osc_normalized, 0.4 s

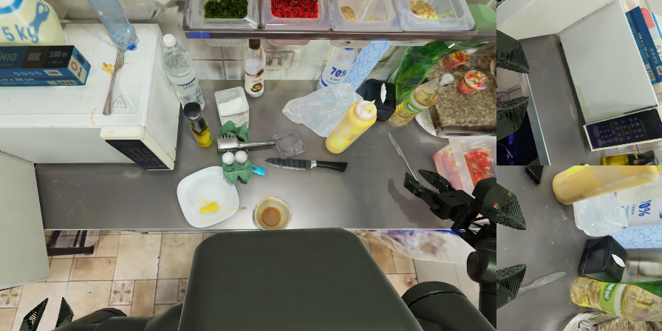R 344 -514 111, 81 17 -56, 20 -98 -2, 45. L -5 504 151, 95 11 -30, 0 -94 -33, 31. Camera 131 25 813, 32 -1 -95, 0 -100 1

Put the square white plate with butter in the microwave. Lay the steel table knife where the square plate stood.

[0.121, -0.391, -0.192, -0.047, 0.150, 0.059, 0.07, 0.228, -0.488, -0.139, 0.450, 0.047, -0.380, 0.33]
